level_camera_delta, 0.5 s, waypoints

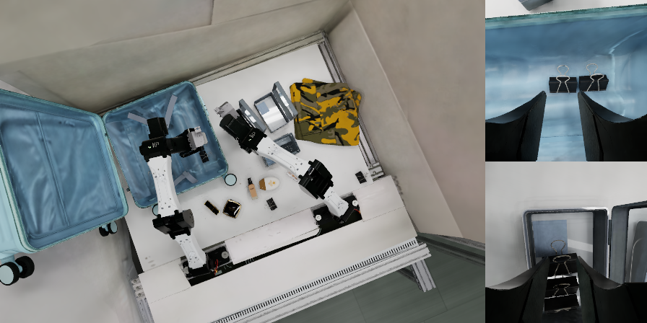R -24 1011 236, -28 78 56, 79 -16 60, 35. L -193 945 148, 63 74 26, 30 8 -95, 39. Camera 1061, 0 100 8, 100 0 0

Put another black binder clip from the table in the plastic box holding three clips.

R516439447506491510500 L500500500500500500501
